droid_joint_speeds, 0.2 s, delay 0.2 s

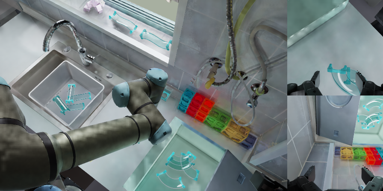R joints 44 -126 109 -96 -71 -42, 377 -285 628, 48 -3 -87, 1 100 -3, 88. L joints 67 -79 114 -103 -100 -65, 389 135 278, -43 -1 -90, -63 72 29, 69. Camera 166 -47 1156, 39 27 -88, 56 -83 0

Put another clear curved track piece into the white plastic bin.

[0.00, 0.00, 0.00, 0.00, 0.00, 0.00, 0.00, -0.01, 0.01, 0.02, -0.02, 0.00, -0.01, 0.21]
